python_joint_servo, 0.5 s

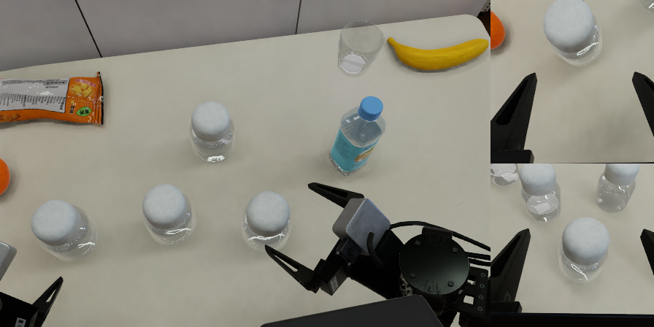R joints 61 83 -28 -37 -17 4, 203 -40 155, 69 67 -29, 70 -71 4, 98. L joints 2 59 -43 32 -13 31, 194 301 145, 68 -20 -70, -47 -85 -22, 85. Camera 38 52 664, 44 -7 -89, -16 -99 0
right.servo_j([1.064, 1.455, -0.488, -0.638, -0.305, 0.078])
right.gripper.move(0.098)
left.servo_j([0.032, 1.026, -0.753, 0.559, -0.231, 0.544])
left.gripper.move(0.085)

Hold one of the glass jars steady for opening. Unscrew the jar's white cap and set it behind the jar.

right.servo_j([1.192, 1.917, -0.951, -0.662, -0.348, 0.103])
left.servo_j([-0.001, 1.504, -1.260, 0.997, -0.240, 0.864])
left.gripper.move(0.084)
